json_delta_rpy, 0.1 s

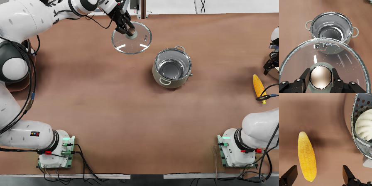R 393 -805 104, -41 -2 -91, 4 -100 0, 90. L 562 77 322, -14 -56 -82, -97 25 0, 46. Camera -96 20 1060, 36 2 -93, 0 -100 -2

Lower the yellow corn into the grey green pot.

{"right": {"position": {"x": -8.6, "y": 11.2, "z": -4.0}}, "left": {"grip": 0.07}}
